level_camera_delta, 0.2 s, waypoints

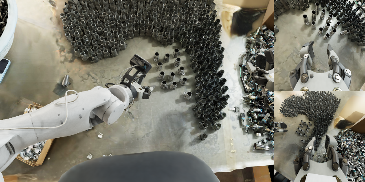R 363 690 315, -40 50 77, 89 0 45, 32. L 40 849 301, 54 67 51, 77 -16 -62, 40. Camera 935, 0 95 31, 100 0 0

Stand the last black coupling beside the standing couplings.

R500500500500500500499 L488495500487487502501
